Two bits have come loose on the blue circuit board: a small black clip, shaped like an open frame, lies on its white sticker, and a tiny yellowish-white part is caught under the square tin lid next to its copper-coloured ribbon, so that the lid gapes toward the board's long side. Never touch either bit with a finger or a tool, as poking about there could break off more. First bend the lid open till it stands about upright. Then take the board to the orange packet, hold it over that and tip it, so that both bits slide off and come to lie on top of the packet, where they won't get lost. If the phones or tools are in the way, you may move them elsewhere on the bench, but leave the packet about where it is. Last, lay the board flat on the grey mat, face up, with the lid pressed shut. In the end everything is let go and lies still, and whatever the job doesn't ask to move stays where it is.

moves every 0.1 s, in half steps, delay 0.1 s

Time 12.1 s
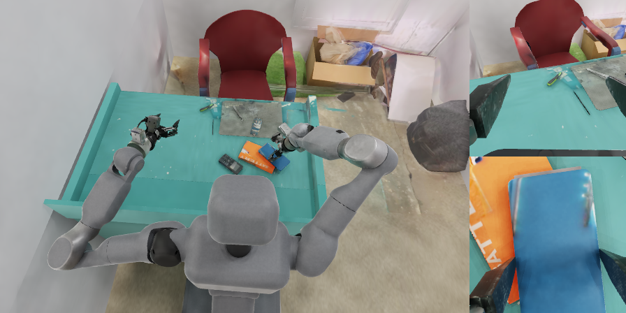C560 R554801424480595523577500564080e600668345 L432735436532528590594502466088e366743293

R563496479500550500490
R561498479500550500490e507480472
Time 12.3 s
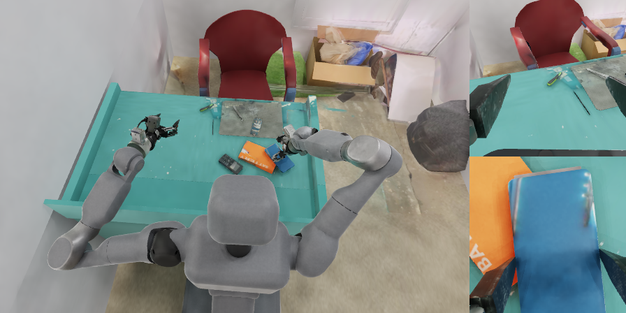C560 R561801422485595527587500549080e601666342 L432735436532528590594502466088e366743293

R559498481500550500490e499478478
R561496483502548500490
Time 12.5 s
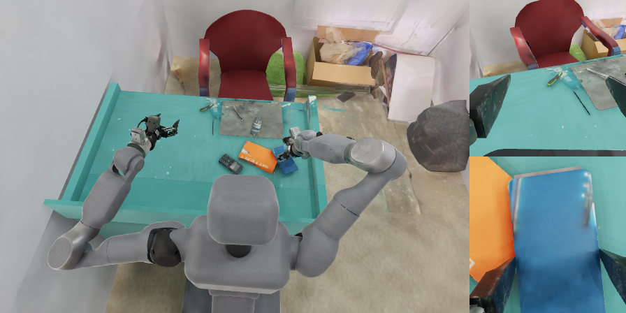C560 R567801420490595529595500532080e602664340 L432735436532528590594502466088e366743293

R561498483502548500490
R543516488500534500490
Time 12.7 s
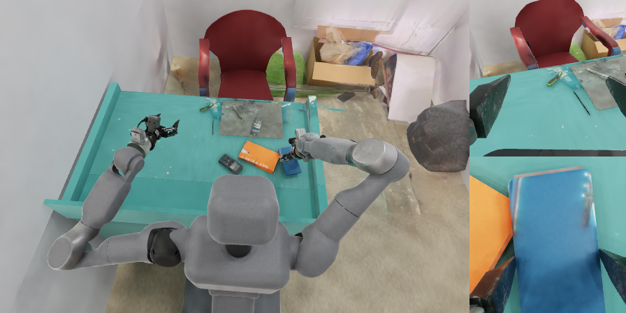C560 R574801418496595530599500514080e602663338 L432735436532528590594502466088e366743293

R522532493500518500490
R508538496500508502490e527534511
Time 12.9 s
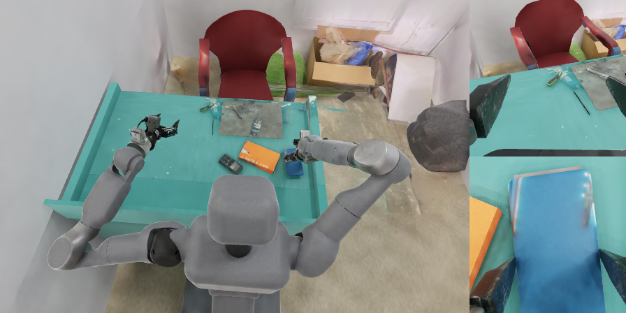C560 R578803417499595531600499504080e603664338 L432735436532528590594502466088e366743293

R502532498e532536508
R494518502
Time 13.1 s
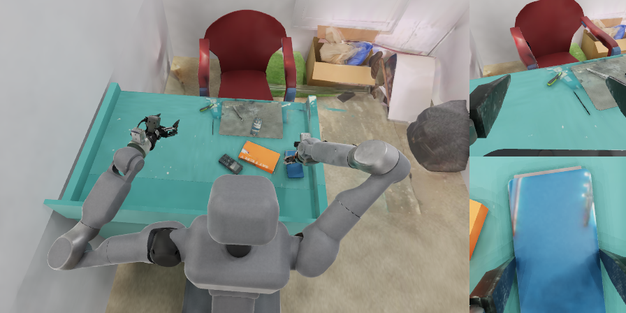C560 R579807416500595530600499501080e605666339 L432735436532528590594502466088e366743293

R494506506
R496502502
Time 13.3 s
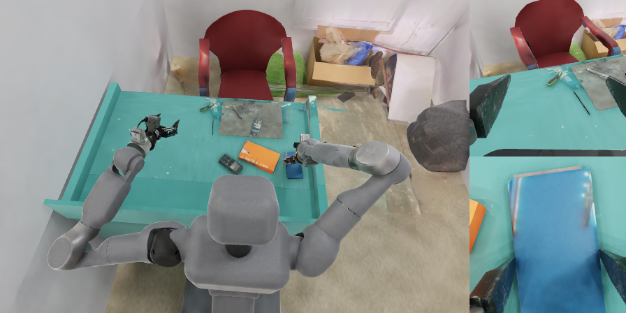C560 R579809417500595531600500501080e607668339 L432735436532528590594502466088e366743293

Re512510497
Re512508497
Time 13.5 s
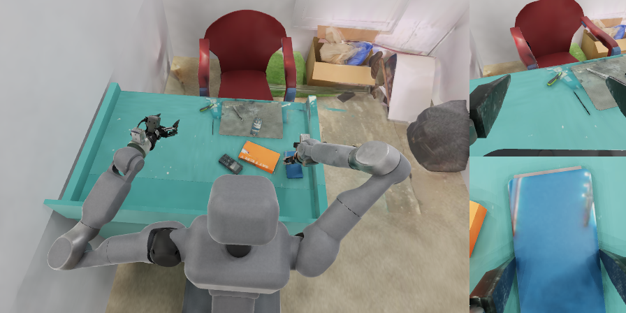C560 R578809417500595531600500501080e607669339 L432735436532528590594502466088e366743293

hold
hold
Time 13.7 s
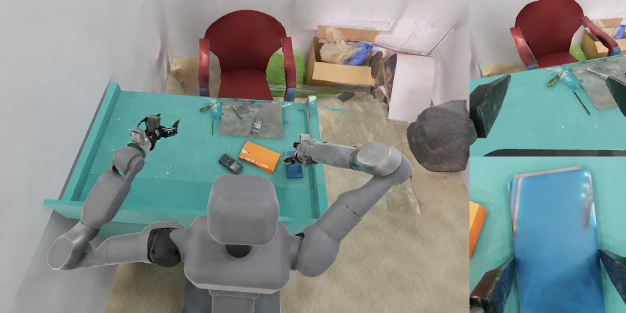C560 R578809417500595531600500501080e608669339 L432735436532528590594502466088e366743293

hold
R498502498500500500514 L514510505498500500500
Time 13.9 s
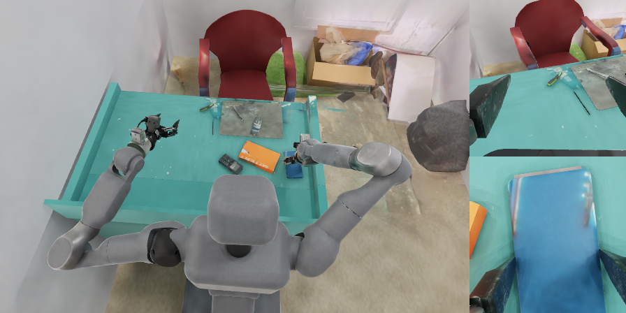C560 R578809417500595531600500501080e608669339 L432735436532528590594502466088e366742294

R498500498500500500509 L528518509496500502500
R498492498500500500508 L563542519490500504500
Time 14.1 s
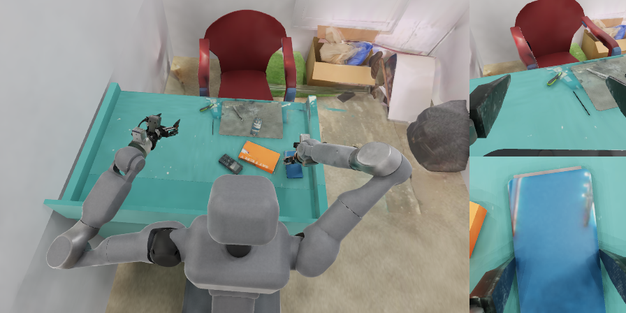C560 R578809417500595531600500501083e608669339 L434736437532529590594502466088e365739295

R498482500e517502485 L589558528486500505500e490274582
R500458502e521494471 L601576529482500509494
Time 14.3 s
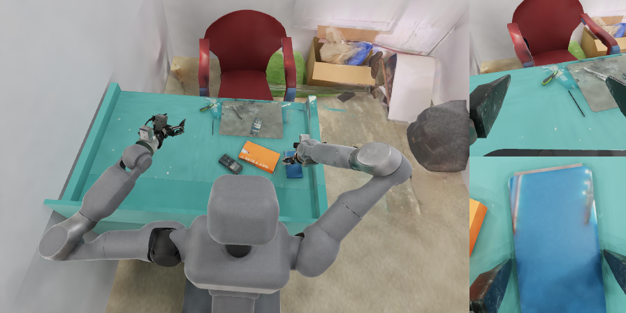C560 R579808417500595530600499501088e608669339 L441739440531531590594500467088e364724301

R496440504 L601586531480500509494
R487436525504502506495 L600588533480500509492
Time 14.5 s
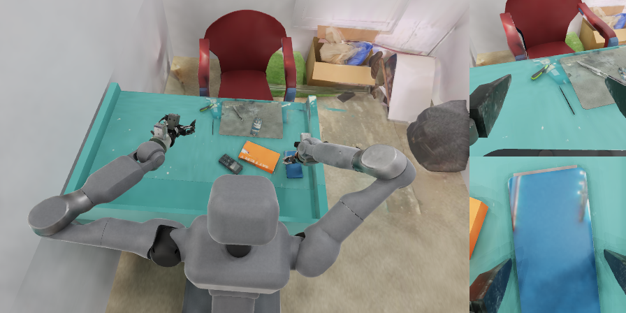C560 R579805416500595530600499501088e610669336 L451746443531537588594500467086e367699313

R480444541505504512495 L602580537484498507495
R466464574509510520483 L604576537484500507495
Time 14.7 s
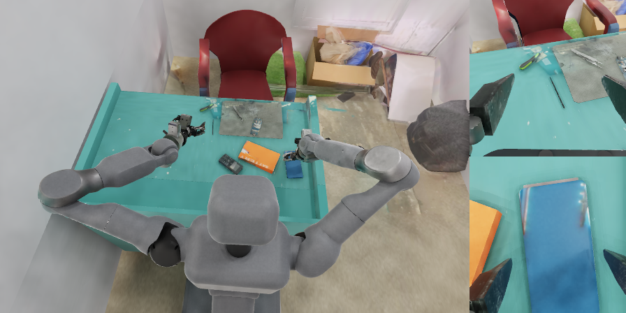C560 R577799418498595530600502500086e611667334 L461754447529544585595501468081e376685328

R455482598511514529486 L606576537482500505500
R451496608511514531477e520564541 L602568541484498505495
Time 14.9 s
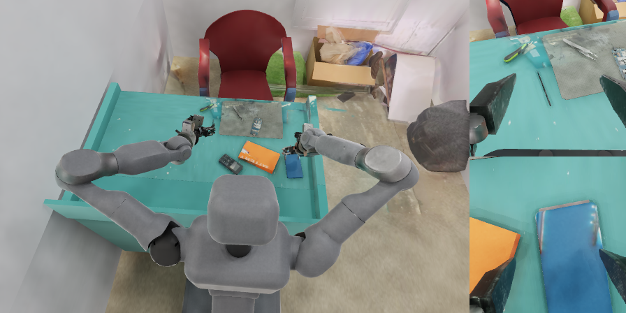C560 R573796426491594533599511497077e611669335 L472762450528550582595501468079e386680342

R453498608511514529484e524576541 L604568541486498505500
R449498608510516533477 L604568541486498505495
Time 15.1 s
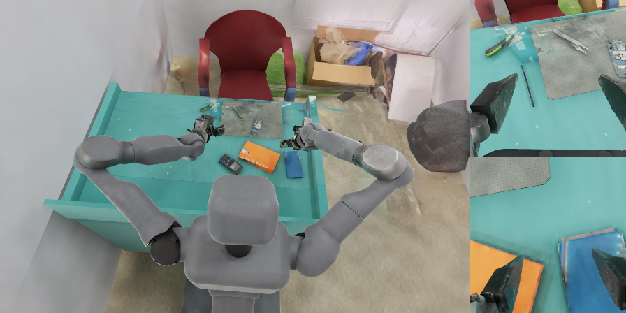C560 R568796436483591537598521492064e612675339 L482769453526555579595501468076e397679353

R447496607510516533484 L604568541484498503500
R453498608511516531477e504580544 L604566543484498503495
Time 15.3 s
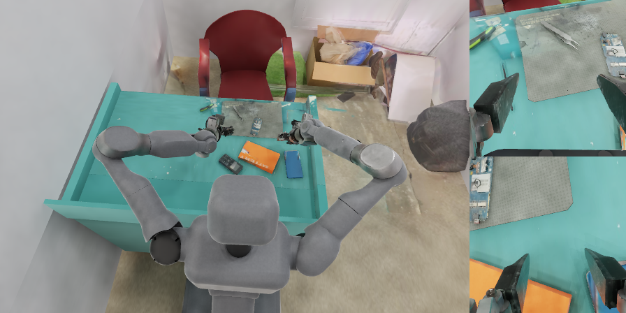C560 R563796446475587541594533488052e613682344 L493776457525560576595501469073e408680363

R451498608511514531484e508592542 L602566545486498505500
R451504606511514531483 L602564545486498505495
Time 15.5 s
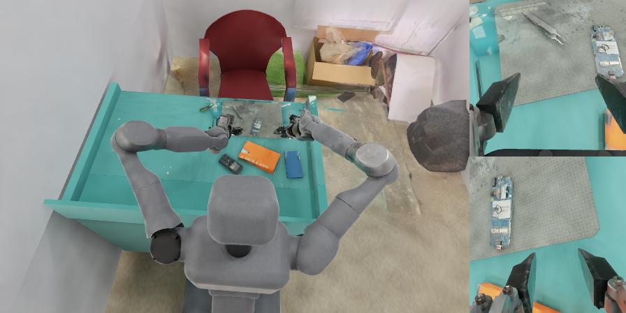C560 R558795457468583546589542485039e613689348 L504783460523565572595500469071e419684370

R451510604509514530490 L598564545486496503500
R453516592507512524493e480588543 L586554542488496503500e582572542
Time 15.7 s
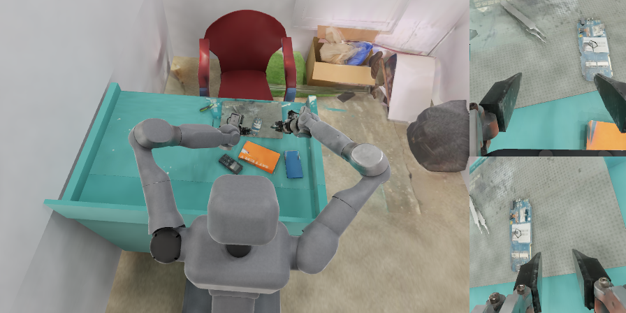C560 R553796467462577550583553482029e612697353 L514790464522570568595500469068e430688376

R462520582507510520500e482592535 L576550536488498503500e568576533
R467516564505508518500 L561540531490496500500
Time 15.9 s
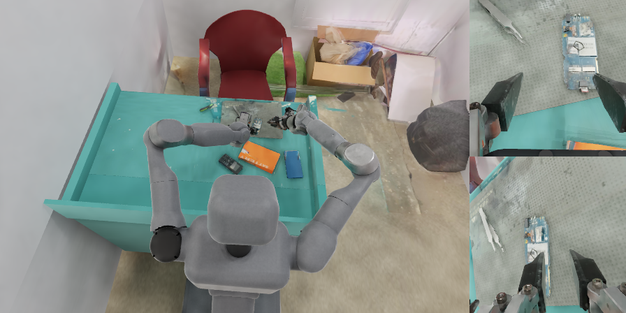C560 R549797476458573554578559480025e610705357 L523796467520573565595501470067e438695380

R471514553505508514500 L549530526494496500500
R482506537504506508500e489552511 L529518519
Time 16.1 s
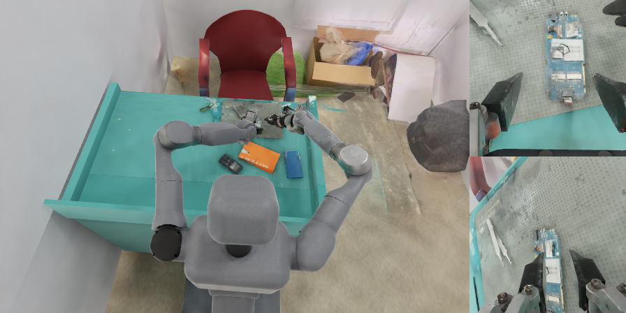C560 R546799482455570556574564479025e608711360 L529800469519575563596500470067e444700382

R489504523502502506500e500552504 L519512513498498500500e510540508
R491496514502502506500 L508506506e496532506
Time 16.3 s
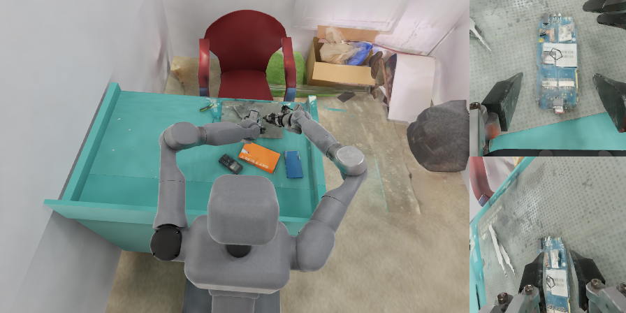C560 R544800485455569557573565479025e606715361 L532801471519576563596501471067e447703383

R502496508 L502504502
R500496504
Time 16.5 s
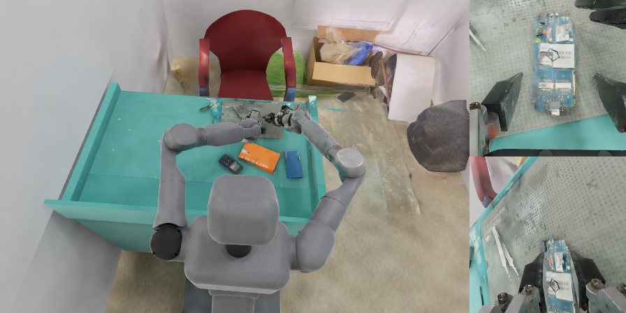C560 R543800486454568558571567479025e607718361 L533802471519576562596500471067e447706384

R500496502
R500496502
R500496502
R500496502
R498504502 L498512498500500502492
R496508502 L498522498498502502492
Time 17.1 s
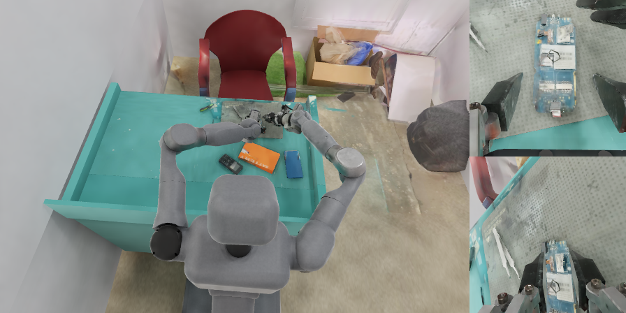C560 R544800486454567558571567479025e606718361 L532802472519576562596500472066e447706384

R494512502 L498526498498502500494
R494510500e504538496 L498520500e488534503
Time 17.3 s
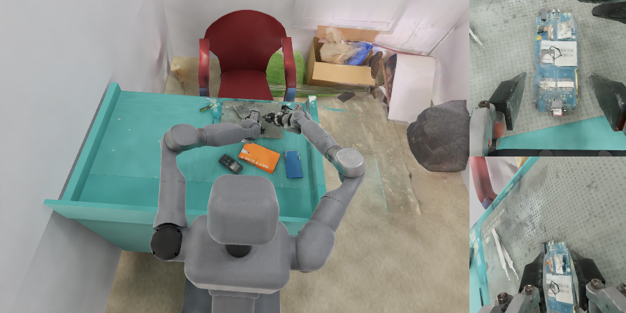C560 R543801486454567558571567479025e606719361 L532804471519577561596500471061e447708384

R496508500e508544492 L498514500e484536503
R492508502 L502512496
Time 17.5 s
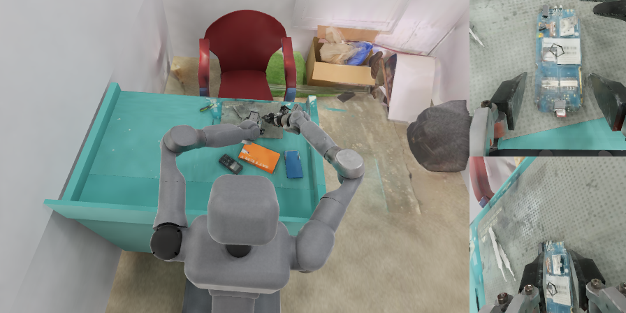C560 R543802486455568558572566479025e607722361 L532806472519576562596501471060e446710384

R492512502 L504508496
R492514502 L502506500
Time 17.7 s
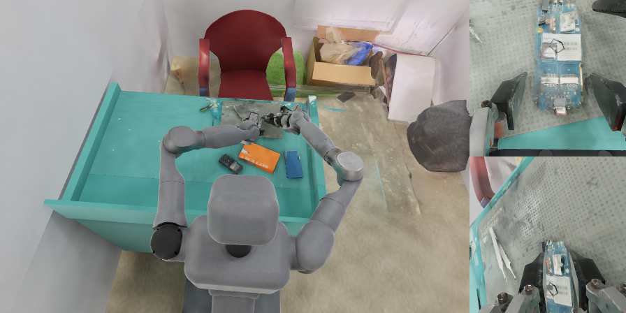C560 R543803486454567558572567479025e607724360 L532807471519577561596500471060e445712384

R492512500e498530498 L502506500e492524502
R496506500e500528496 L502502500500500500473e492522502
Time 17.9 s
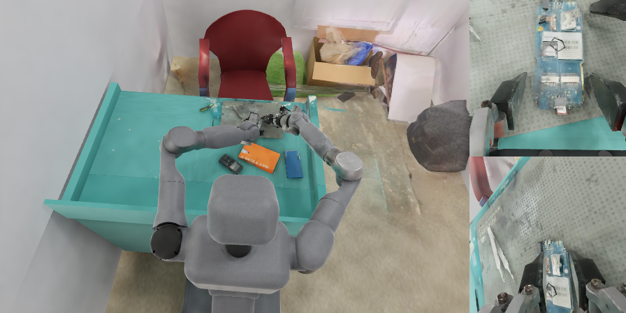C560 R542804487455568558572566479025e607726361 L532807471519577562596500471060e445713384

R496502500 L502504496498498498473
L500502498500500500480
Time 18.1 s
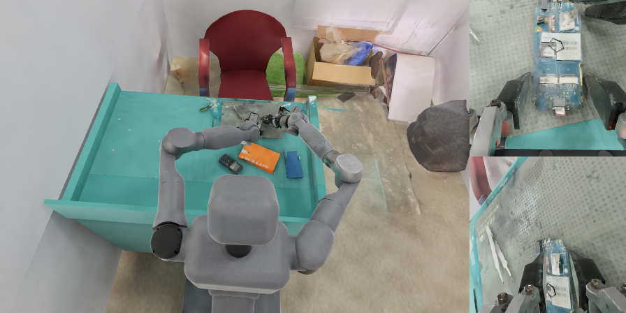C560 R541805486454567558572567479025e607728360 L532807471519577561596500471050e444715385

L500502498500500500486
L500502498500500500487
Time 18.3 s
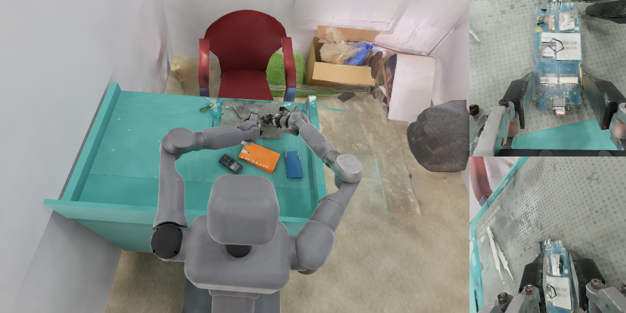C560 R541805487454567558571567479025e607728360 L532807471519577562596500471047e444715385

L500502498500500500486
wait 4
R494500502
R488500503
R482500503
R482500505500498500500
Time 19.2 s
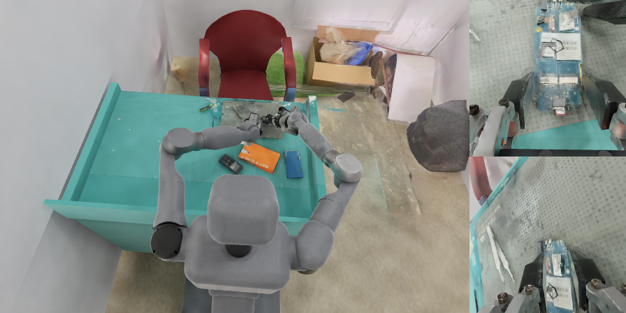C560 R540805487454567558571567479025e606729361 L532807471519576562596500471047e444715385

R486496503e494518502
R492490504e498520498
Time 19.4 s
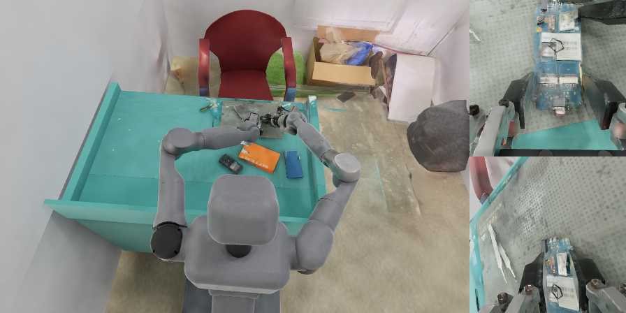C560 R539805487454568558572566480025e605729361 L532807471519576562596500471047e444715385

R490488502
R492488502
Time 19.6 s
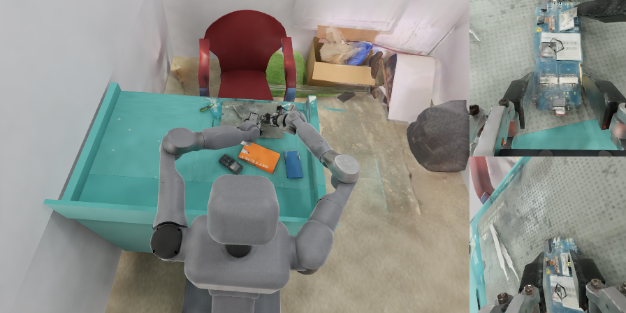C560 R538804488454568558572566480025e605731361 L532807471519576562596500471047e444715385

R490492502
R488490503
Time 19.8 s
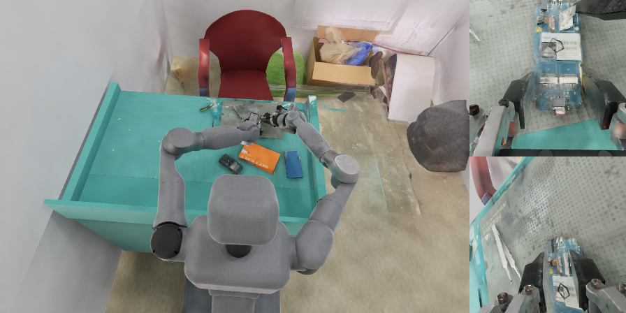C560 R538803488454568558572567479025e605731361 L532807471519576562596500471047e444715385

R484490505
R486490505e492512504
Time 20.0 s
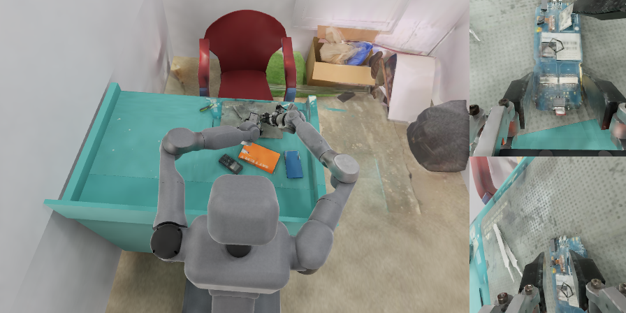C560 R537803488454568557572566479025e604731361 L532807471519576562596500471047e444715385

R490494504e496512502
R494496502
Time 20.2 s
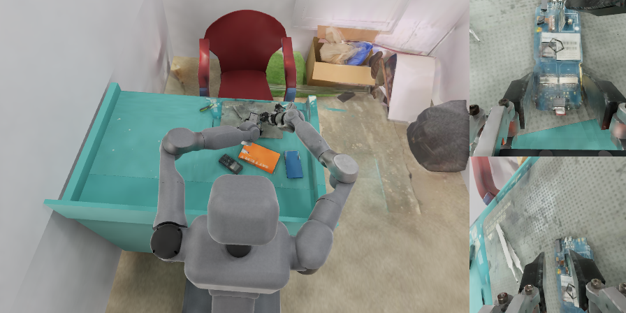C560 R536802488454568558572566480025e604732362 L532807471519576562596500471047e444715385

hold
hold
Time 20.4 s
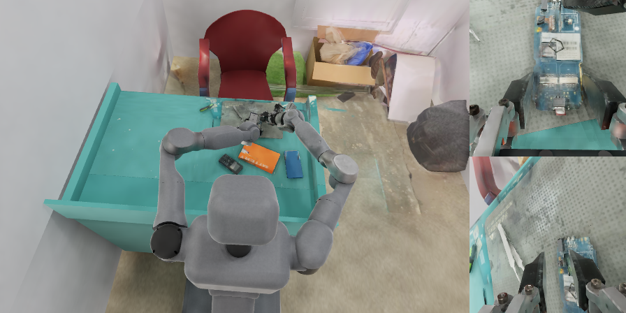C560 R535802488454567558572567480025e604732362 L532807471519576562596500471047e444715385

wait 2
R516486495
R534474492
R559474491
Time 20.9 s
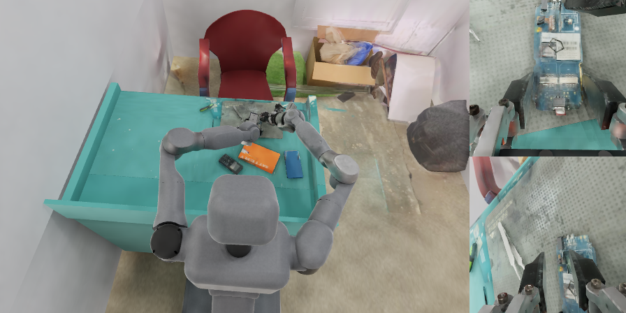C560 R537801488453568557572567480025e605732361 L532807471519576562596500471047e444715385

R565480489 Le492518500
R549490490 L500494498e488518499
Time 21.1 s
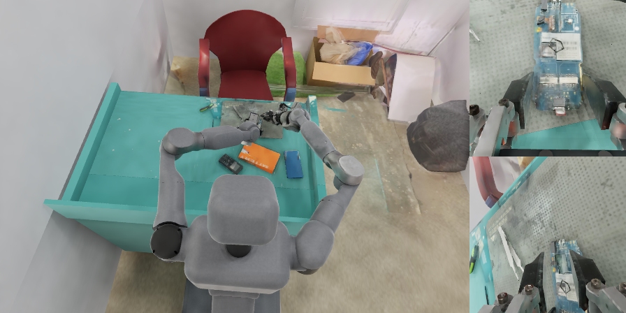C560 R542799487453567557572567480025e608731359 L532807471519576562596500471047e444716385

R532492494 L500490496
R510496496 L498472492
